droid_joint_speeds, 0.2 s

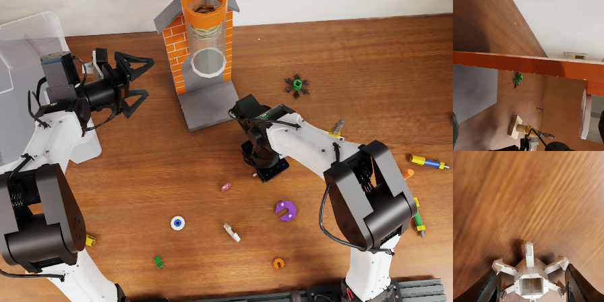R joints 28 114 75 -51 1 89, 314 -85 17, 0 -2 -100, -87 -49 1, 46. L joints 7 111 77 -6 59 -52, 492 170 172, 49 -80 -33, 17 -29 94, 99. Camera 23 29 893, 37 -3 -93, -8 -100 0

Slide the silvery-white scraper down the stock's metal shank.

[0.00, 0.01, 0.03, -0.01, 0.00, -0.01, 0.54, 0.00, 0.00, 0.00, 0.00, 0.00, 0.00, 0.01]
